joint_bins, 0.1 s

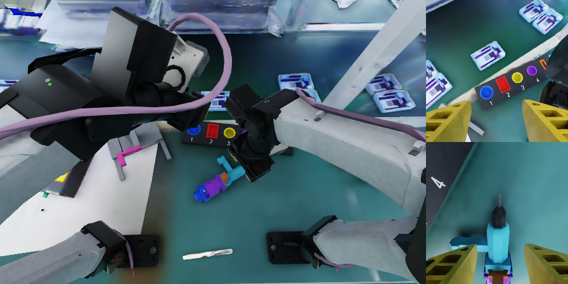R joints 32 87 51 -54 -7 90, 193 -84 55, -7 11 -99, -85 -52 0, 45. L joints -35 69 65 -44 -1 -2, 276 44 237, 57 -37 -74, -54 -84 0, 49. Camera 22 2 590, 41 -1 -91, -2 -100 0

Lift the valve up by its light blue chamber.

128 128 128 128 128 127 125 130 125 129 125 131 131 135
